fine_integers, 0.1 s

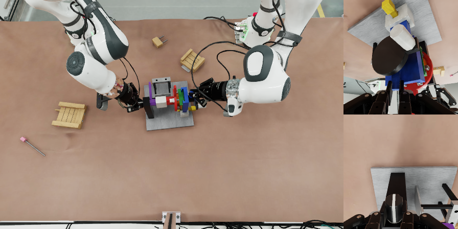R 494 -131 171, -4 34 -94, -99 -11 0, 27. L 470 105 227, -28 -72 -63, 91 -41 6, 15. Camera 827 30 932, -34 -2 -94, 0 100 -2
49377,-13083,17093,-21463,19245,3821,2673,46964,10535,22739,20775,12973,-9392,1494

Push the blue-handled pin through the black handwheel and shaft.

49368,-13104,17093,-21460,19267,3846,0,47040,10542,21725,20650,13052,-9179,41
